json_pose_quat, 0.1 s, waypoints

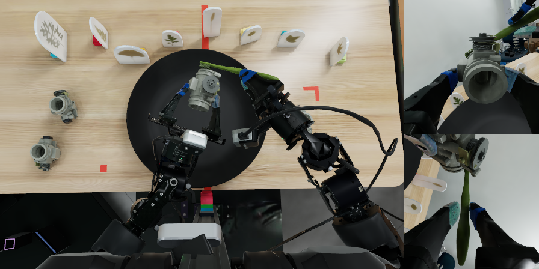R 326 -79 280, 78 59 -24, 11 24 96, 13. L 304 4 242, 92 -36 18, -29 -91 -31, 59. Camera 146 1 850, 12 1 -99, -2 -100 -1
{"right": {"position": [0.326, -0.079, 0.280], "rotation": [0.311, 0.303, 0.725, 0.535], "gripper": 0.013}, "left": {"position": [0.304, 0.004, 0.242], "rotation": [0.022, 0.602, -0.216, 0.769], "gripper": 0.059}}

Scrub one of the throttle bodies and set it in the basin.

{"right": {"position": [0.319, -0.096, 0.278], "rotation": [0.307, 0.304, 0.726, 0.535], "gripper": 0.000}, "left": {"position": [0.304, 0.003, 0.242], "rotation": [0.020, 0.604, -0.215, 0.767], "gripper": 0.018}}
